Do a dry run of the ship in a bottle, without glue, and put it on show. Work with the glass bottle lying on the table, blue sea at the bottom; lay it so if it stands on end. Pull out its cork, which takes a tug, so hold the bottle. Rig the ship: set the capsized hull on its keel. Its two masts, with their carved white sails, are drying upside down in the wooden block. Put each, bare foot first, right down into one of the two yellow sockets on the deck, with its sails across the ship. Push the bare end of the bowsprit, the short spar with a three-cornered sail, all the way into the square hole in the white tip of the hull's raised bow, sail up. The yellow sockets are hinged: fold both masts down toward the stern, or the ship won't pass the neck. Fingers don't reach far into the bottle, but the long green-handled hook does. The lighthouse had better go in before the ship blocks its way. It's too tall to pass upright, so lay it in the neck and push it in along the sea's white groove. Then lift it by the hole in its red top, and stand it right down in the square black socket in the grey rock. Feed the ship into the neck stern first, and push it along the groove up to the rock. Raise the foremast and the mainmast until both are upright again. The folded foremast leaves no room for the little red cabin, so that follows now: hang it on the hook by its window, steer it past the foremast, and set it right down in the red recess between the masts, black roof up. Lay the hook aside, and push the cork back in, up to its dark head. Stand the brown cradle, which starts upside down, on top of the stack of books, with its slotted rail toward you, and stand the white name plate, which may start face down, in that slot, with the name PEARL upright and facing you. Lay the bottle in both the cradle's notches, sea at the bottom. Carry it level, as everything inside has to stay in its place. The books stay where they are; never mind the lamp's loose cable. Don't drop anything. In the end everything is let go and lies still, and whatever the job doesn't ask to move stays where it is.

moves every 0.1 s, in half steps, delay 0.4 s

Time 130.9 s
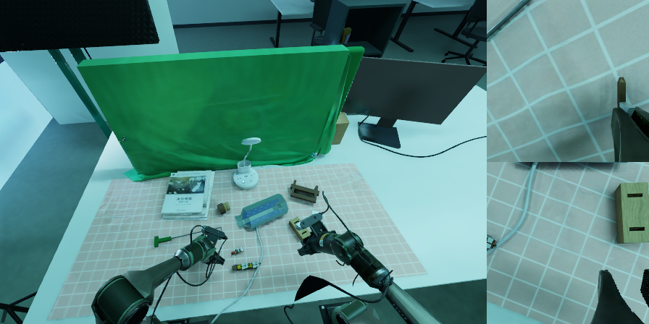C549 R554692316481590539590501543028 L461722314488598518592518465004

L528494482488548501500
L528494482488548501500
L528494482488548499500
L528494480488548499500
L526494480488548499500
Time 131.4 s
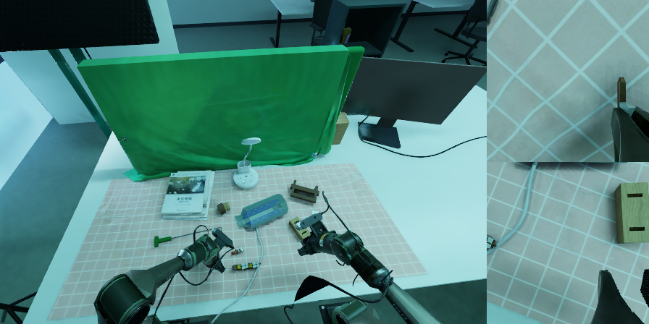C549 R554692316481590539590501543028 L465722311490599513575516435004

L526494480490548499500
L528494478490548499500
L528494478488548497500
L528492478488546497500
L522492484490532497500
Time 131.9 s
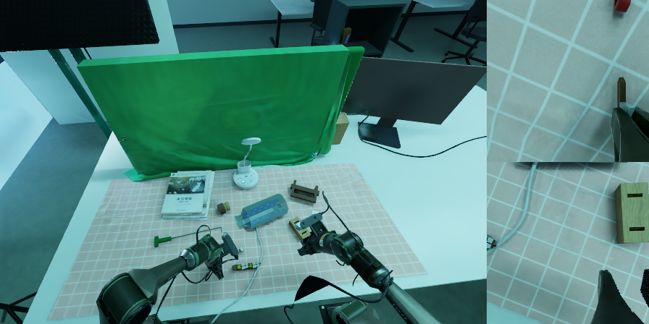C549 R554692316481590539590501543028 L469722308493599509549511414004

L523496490494520497500
L523498494496512498500
L526498496496510498500
L526498496496508498500
L528498497498508498500
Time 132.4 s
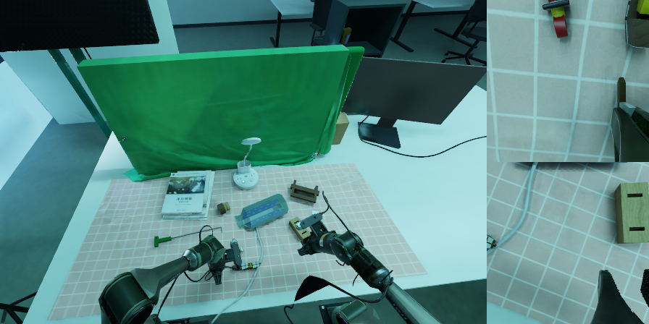C549 R554692316481590539590501543028 L472721305496600505523506403004

L522498496498506498500
L516496497
L512496499
L512494499
L512494499
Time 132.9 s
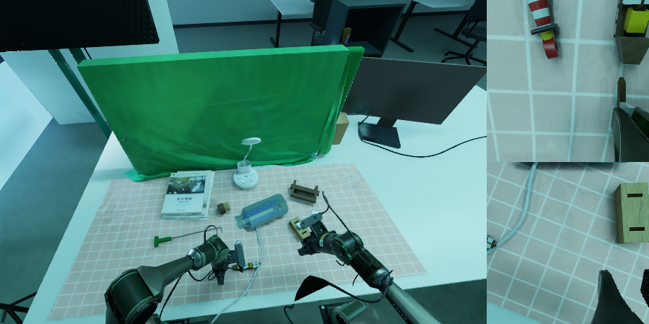C549 R554692316481590539590501543028 L475722304496600504517504402004

L512494499
L508496497
L504498496
hold
hold
hold
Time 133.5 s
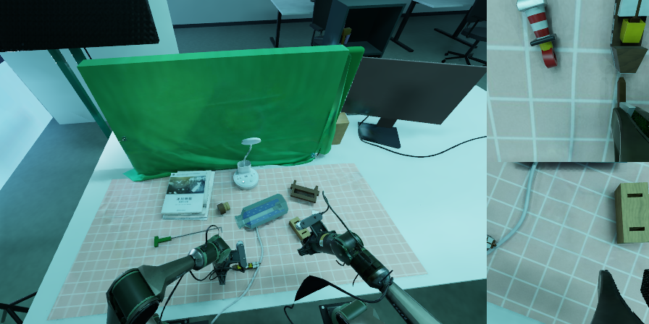C549 R554692316481590539590501543028 L477722304497600504516504401004

hold
L500502502498502500500
L500502504498504498500
L498502504
L498500504
L502500502
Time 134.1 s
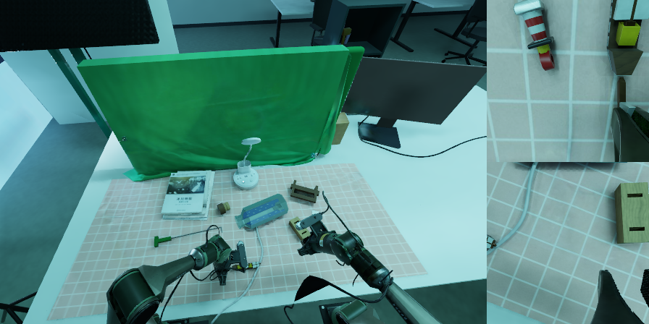C549 R554692316481590539590501543028 L477722304497600503516504401004

L506502503
L506502503
L508502503
L512504503
L514504503
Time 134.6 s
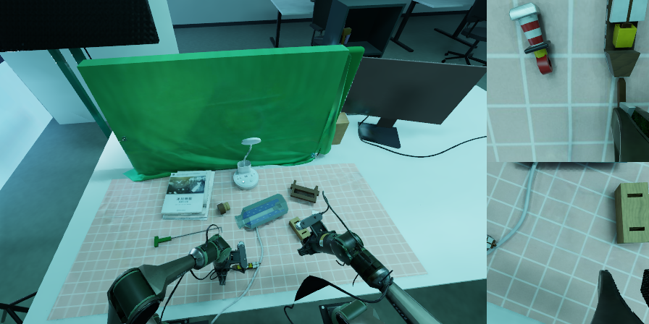C549 R554692316481590539590501543028 L477722304498600502513502401004

L516504503
L518504504
L518506504
L518506504
L516506503
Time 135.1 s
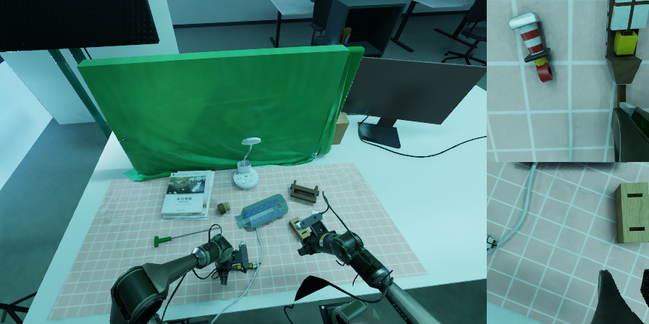C549 R554692316481590539590501543028 L479723304498600502513502401004

L516504503
L510504501
L506504501
L504504502
L504504502
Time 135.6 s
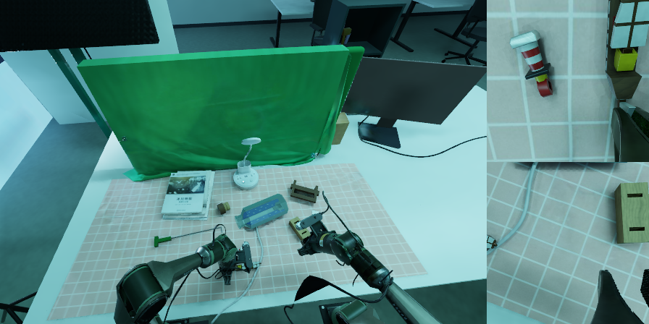C549 R554692316481590539590501543028 L482723304497600502513502401004

L504502500
L502502500
hold
hold
hold
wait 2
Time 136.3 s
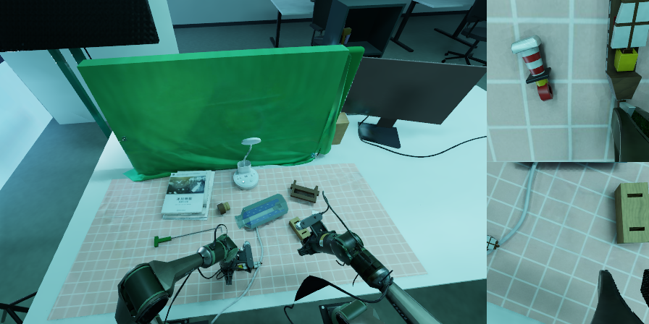C549 R554692316481590539590501543028 L482723304497600502514502401004

hold
L500500500500500500514
L500498498
hold
L498496498500500500493
L496496498500500500495
L498496500
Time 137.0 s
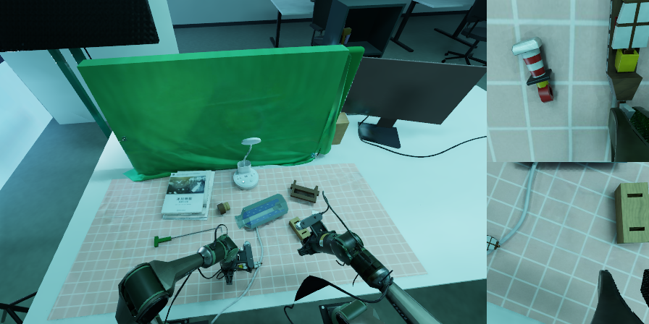C549 R554692316481590539590501543028 L483724304498600502514502401013

L498496498
L498496498
L498496500
L498496500500500500511
L498498500500500500511
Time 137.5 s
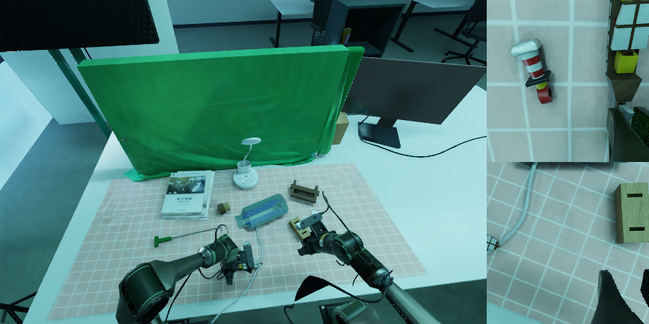C549 R554692316481590539590501543028 L483724304498600502514502401011

L498498500500500500505
hold
hold
hold
L498476500
L500452500
